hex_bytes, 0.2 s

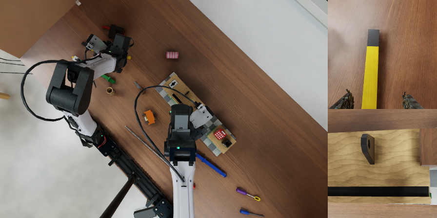R 101 749 53, 34 84 43, 66 12 -74, 92. L -305 860 366, -68 55 49, 55 -6 84, 38. Camera 911, -1 99 11, 100 1 0

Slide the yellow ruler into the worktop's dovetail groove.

80080080080080080000080B7F488B818811805987
